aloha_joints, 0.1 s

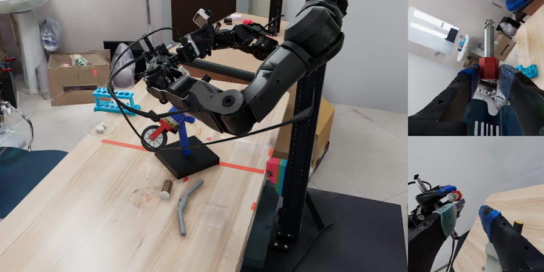R joints 9 10 8 98 78 18 -51, 366 -61 334, 66 74 8, 50 -37 -78, 23. L joints -48 -42 51 79 14 -20 -37, 392 33 335, 39 -91 -9, -44 -10 -89, 19. Camera -55 1004 776, 27 -79 -55, -95 -32 0
[-0.833, -0.731, 0.883, 1.377, 0.249, -0.352, -0.645, 0.20, 0.152, 0.179, 0.137, 1.707, 1.366, 0.308, -0.895, 0.25]

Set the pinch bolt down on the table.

[-0.684, -0.885, 0.829, 1.701, 0.130, -0.356, -0.516, 0.00, 0.151, 0.179, 0.138, 1.708, 1.365, 0.308, -0.895, 0.26]
